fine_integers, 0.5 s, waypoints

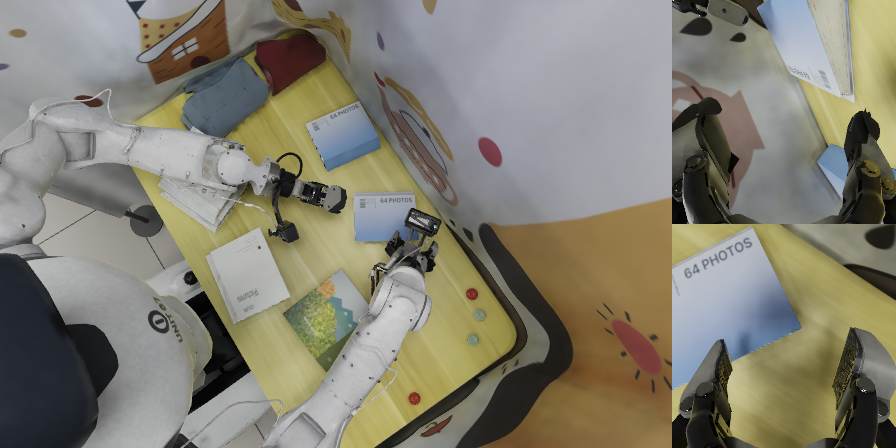R 568 -93 82, 54 35 -77, 55 -83 0, 82. L 465 84 99, 62 -67 -41, -17 39 -90, 87. Camera 348 -95 1086, 9 13 -99, 84 -54 0
56811,-9256,8193,-26656,-8007,-9700,8241,46469,8447,9900,-6895,21935,-13467,8689

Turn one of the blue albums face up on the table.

56240,-9713,4537,-26671,-8006,-9689,8132,46515,8395,9890,-6862,21926,-13466,8740
